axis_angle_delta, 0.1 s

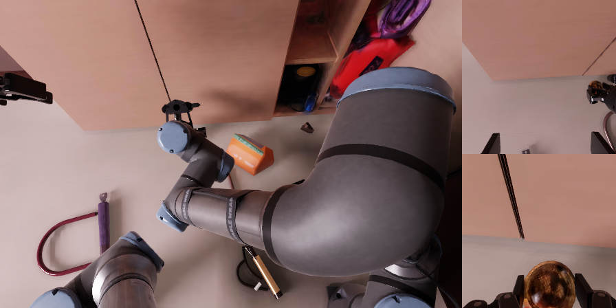R 536 162 45, 56 10 -82, 18 -98 0, 53. L 373 384 408, 47 -2 -88, 1 -100 3, 88. Camera 72 -8 754, 48 2 -88, 1 -100 -1

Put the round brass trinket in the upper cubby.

right position: -0.5 -0.1 0.4; rotation: 0.16 -0.99 -0.06 0.1; gripper: 1.4
